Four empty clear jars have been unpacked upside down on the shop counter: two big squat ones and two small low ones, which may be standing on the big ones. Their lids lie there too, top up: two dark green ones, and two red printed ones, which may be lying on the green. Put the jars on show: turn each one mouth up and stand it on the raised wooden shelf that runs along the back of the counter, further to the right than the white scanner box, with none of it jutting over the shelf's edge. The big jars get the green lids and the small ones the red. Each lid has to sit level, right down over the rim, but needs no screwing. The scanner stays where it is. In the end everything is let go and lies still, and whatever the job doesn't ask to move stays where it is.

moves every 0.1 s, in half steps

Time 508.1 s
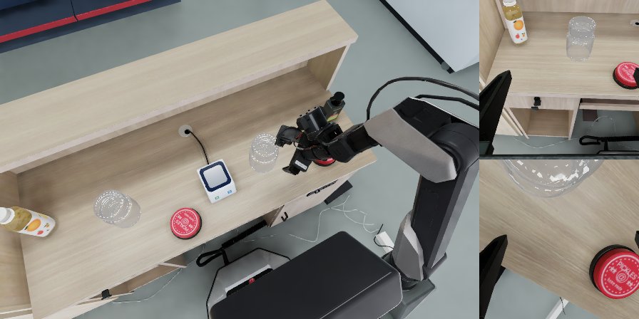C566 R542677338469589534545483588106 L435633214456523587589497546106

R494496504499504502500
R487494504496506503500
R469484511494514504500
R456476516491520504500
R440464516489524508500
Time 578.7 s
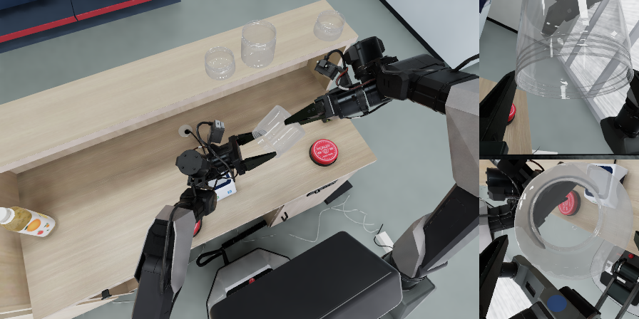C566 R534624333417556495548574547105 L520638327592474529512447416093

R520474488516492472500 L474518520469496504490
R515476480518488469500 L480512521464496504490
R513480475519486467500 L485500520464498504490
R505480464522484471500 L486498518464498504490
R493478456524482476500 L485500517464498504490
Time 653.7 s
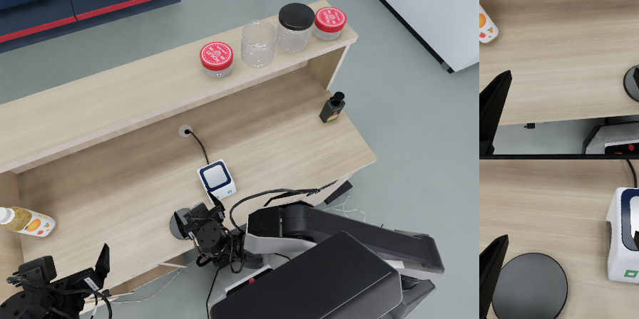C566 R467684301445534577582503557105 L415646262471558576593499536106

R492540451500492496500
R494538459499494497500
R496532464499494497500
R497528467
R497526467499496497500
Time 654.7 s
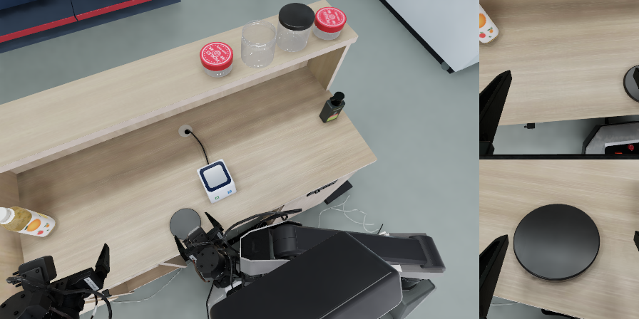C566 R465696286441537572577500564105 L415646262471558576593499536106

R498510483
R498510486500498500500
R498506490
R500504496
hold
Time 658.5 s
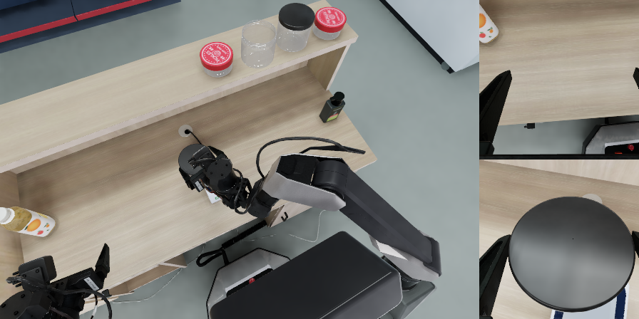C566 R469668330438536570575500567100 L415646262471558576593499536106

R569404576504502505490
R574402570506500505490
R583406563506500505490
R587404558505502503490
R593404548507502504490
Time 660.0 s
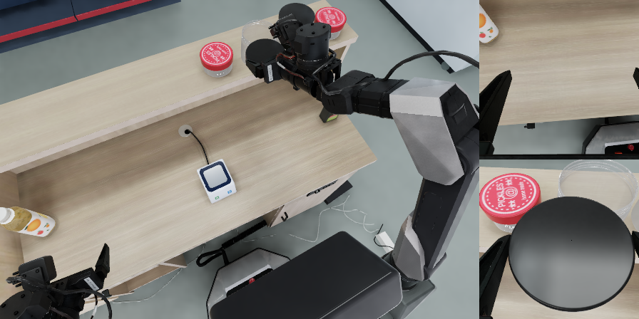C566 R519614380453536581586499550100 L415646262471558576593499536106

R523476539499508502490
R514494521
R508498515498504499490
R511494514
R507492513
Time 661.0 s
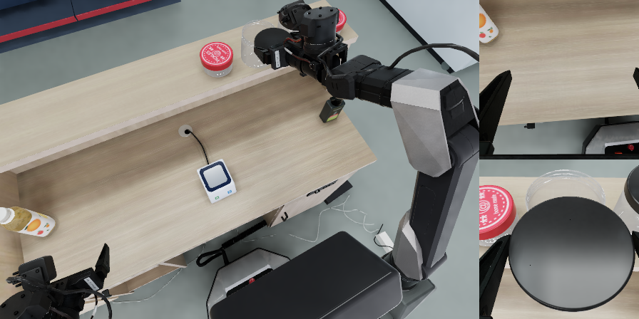C566 R523614386457538582588499547100 L415646262471558576593499536106

R497494501
R497496501
R497496501
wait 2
R489496517506502505490
R480494535513502509490
R473504549516500508490
R473516553516500508490
R476524546512500506490
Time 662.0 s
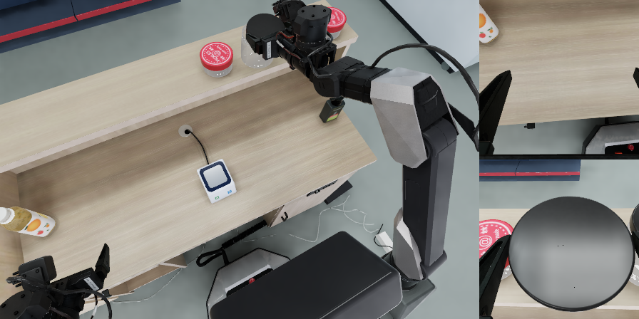C566 R518612395454523586588500547100 L415646262471558576593499536106

R483528538509500505490
R490528524
R495526513
R498522508
R499518506
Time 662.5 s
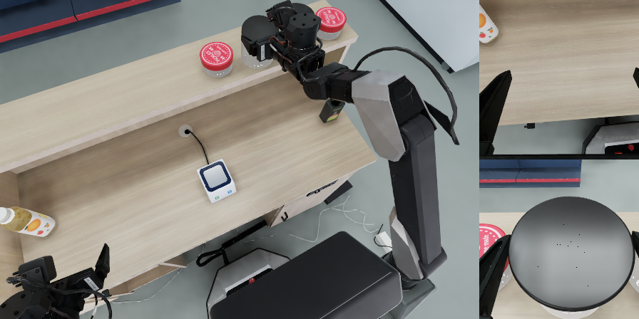C566 R516617400454520586588501547100 L415646262471558576593499536106

R498512508
R495506509
R494504512
R494504512
R495506509495500497490
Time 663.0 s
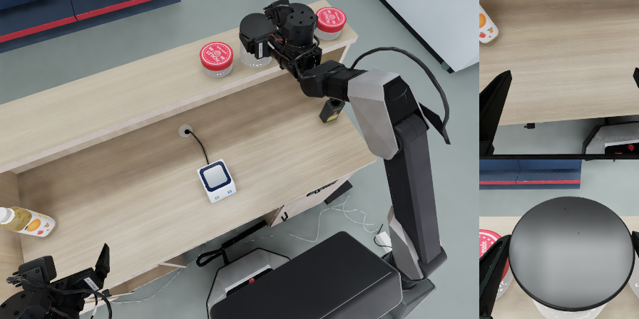C566 R514617402454520587588501547100 L415646262471558576593499536106

R497506505488500494490
R500502504485502490490
R500500504484502492490
R499504502486500493490
R499506502486500493490
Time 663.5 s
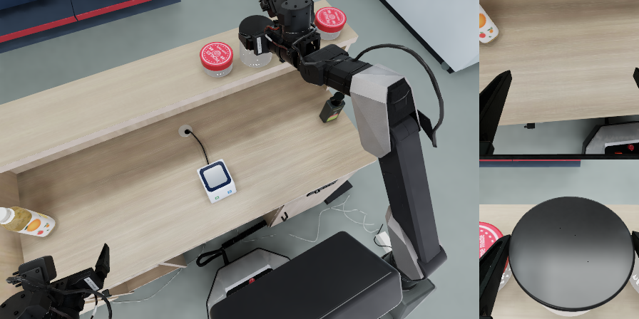C566 R514618402456534583588500547100 L415646262471558576593499536106

R499512502491500495490
R501516503
R502516501
R503512499
R502504501
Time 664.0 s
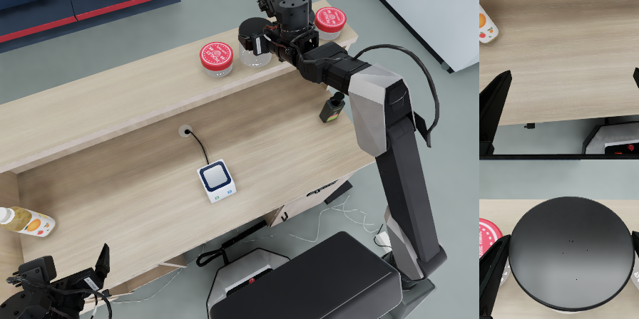C566 R514619403456536582588500547100 L415646262471558576593499536106

R502504501498502499514
R502506501498502499507
R503506499498500499506
R501504498
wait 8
R505496494
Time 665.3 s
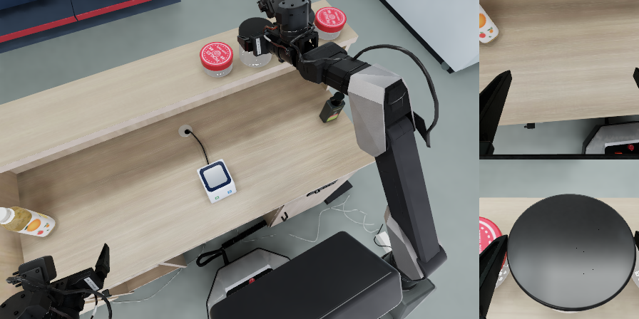C566 R514620403456537582588500547105 L415646262471558576593499536106

R508490484
R518472464
R527454448
R522454457
R524456454
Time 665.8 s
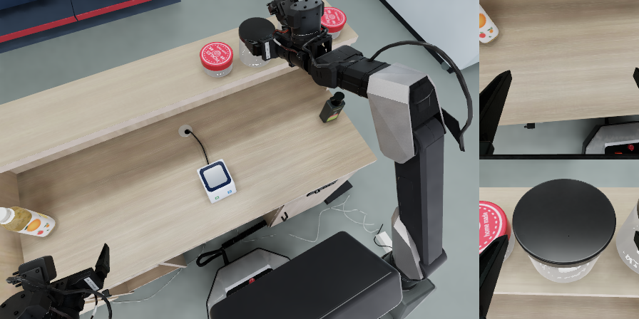C566 R519616395457537582588500547105 L415646262471558576593499536106

R527462444
R528472436
R517470459
R516474465
R516484465
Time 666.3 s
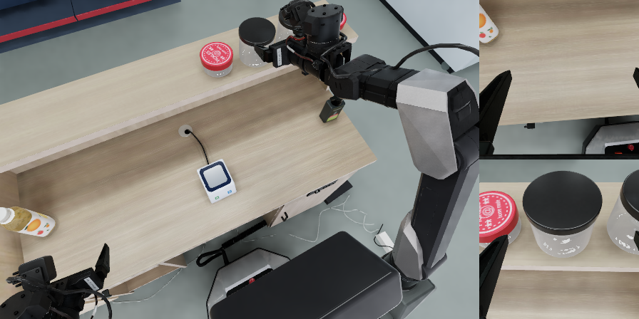C566 R524612384457537582588500547105 L415646262471558576593499536106

R516494464
R512488468
R511484474
R507488481
R506492485
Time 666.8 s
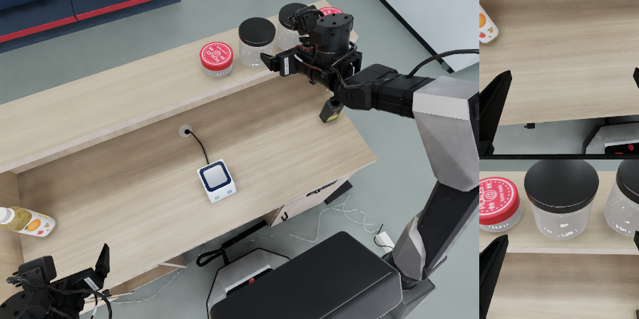C566 R528612379457537582588500547105 L415646262471558576593499536106

R504494484
R504496484
R506494485
R505492487
R502492492
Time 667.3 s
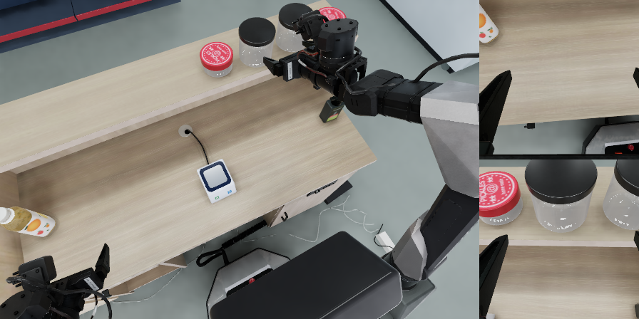C566 R529612376457538582588500547105 L415646262471558576593499536106

R497492496
R496496498
R496496498
R498496499
R498496499
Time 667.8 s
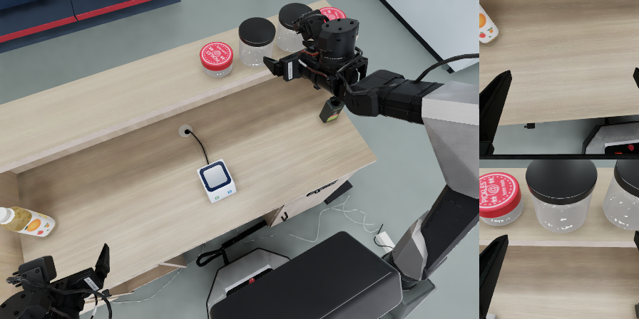C566 R529611375457537582588500547105 L415646262471558576593499536106

hold
hold
hold
hold
hold
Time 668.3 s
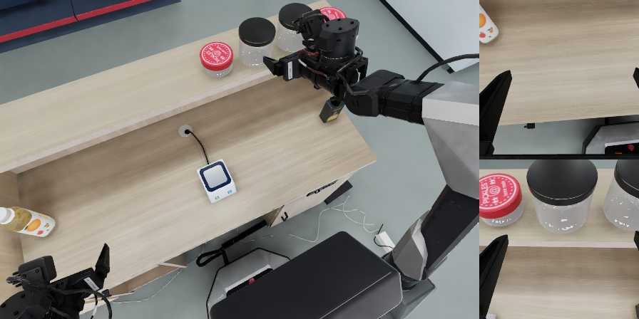C566 R529611375457537582588500547105 L415646262471558576593499536106

hold
hold
hold
hold
hold
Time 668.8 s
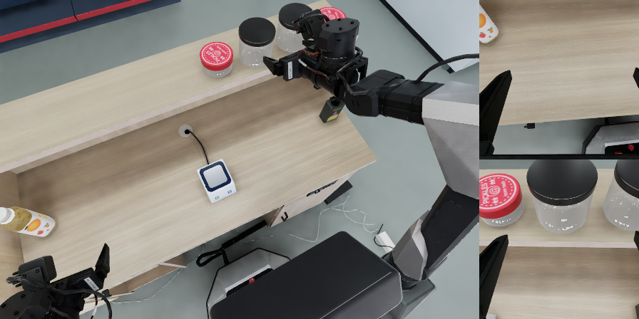C566 R529611375457537582588500547105 L415646262471558576593499536106

done
